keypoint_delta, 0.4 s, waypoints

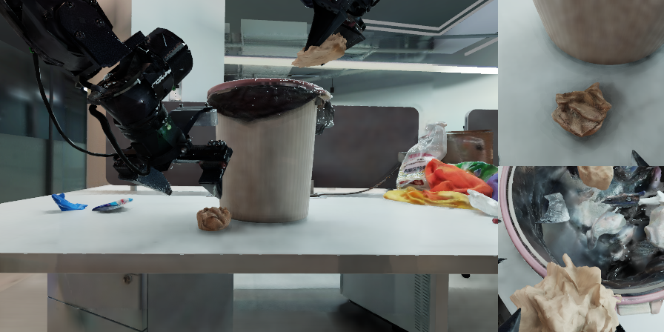R 116 -191 460, -50 77 40, 62 -1 79, 53. L -88 43 408, 26 66 71, 94 0 -35, 87. Camera 112, 0 1 100, 100 -2 0

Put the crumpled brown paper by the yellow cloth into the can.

R451493536532494556489495485 L507525520514499486512500505
